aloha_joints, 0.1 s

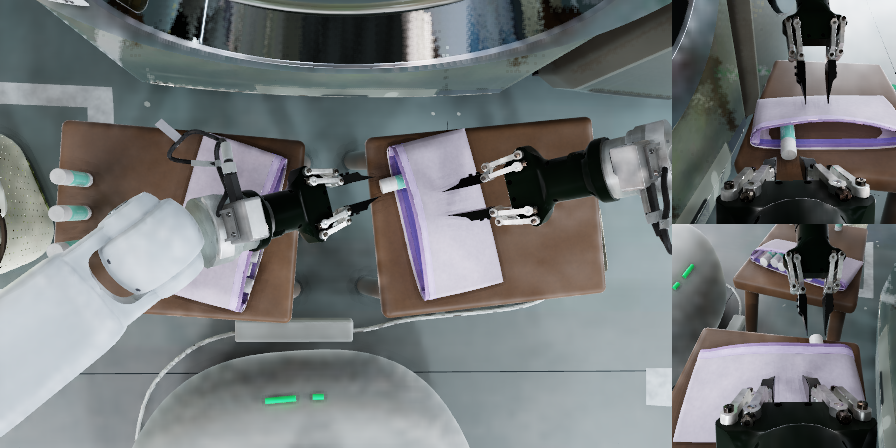R joints 14 38 -72 67 40 18 -67, 459 -197 288, -17 68 -71, 97 25 0, 30. L joints 16 -54 45 -84 -39 14 25, 477 -92 264, 21 -81 -55, -97 -25 -1, 25. Camera 452 -2 956, -3 -6 -100, 0 -100 6
[0.283, -0.945, 0.785, -1.473, -0.675, 0.242, 0.437, 0.26, 0.245, 0.663, -1.260, 1.173, 0.692, 0.308, -1.170, 0.31]

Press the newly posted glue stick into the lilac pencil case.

[0.287, -0.943, 0.785, -1.475, -0.677, 0.235, 0.440, 0.26, 0.245, 0.663, -1.260, 1.173, 0.692, 0.308, -1.170, 0.31]
